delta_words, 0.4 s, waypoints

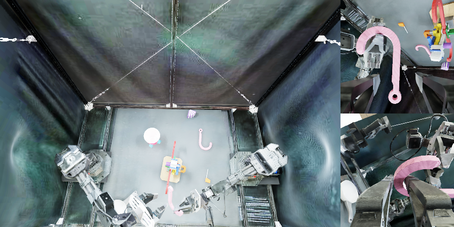R 36 961 -16, -88 -21 -42, 0 -89 45, 14. L -24 881 21, 67 67 32, -68 36 64, 52. Camera 1240, 1 90 44, 100 -1 0

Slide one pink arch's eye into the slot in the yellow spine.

R right 1 down 1 near 2 tipaway 0 close 14 L left 20 up 57 near 8 tipnear 7 cw 4 tipright 7 open 3
